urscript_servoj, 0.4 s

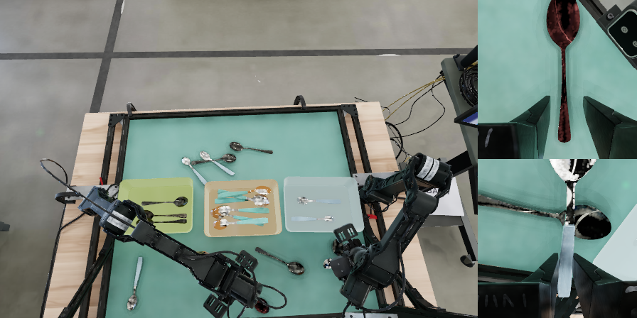R joints 59 97 58 -66 -1 39, -192 -354 55, 21 -16 -97, 92 37 14, 12. L joints -30 136 112 -49 3 8, -275 13 47, -19 -23 -95, -77 64 1, 30. Camera -254 4 988, 40 -2 -92, -5 -100 0
servoj([1.0303, 1.7004, 1.0208, -1.1454, -0.0177, 0.6727]) # right
rq_move(217) # right
servoj([-0.5286, 2.3718, 1.9556, -0.8579, 0.0582, 0.1473]) # left
rq_move(160) # left

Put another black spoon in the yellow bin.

servoj([0.6212, 1.4514, 0.9761, -1.2835, -0.0195, 0.4935]) # right
rq_move(255) # right
servoj([-0.5303, 2.4328, 1.9378, -0.7806, 0.0602, 0.1379]) # left
rq_move(159) # left
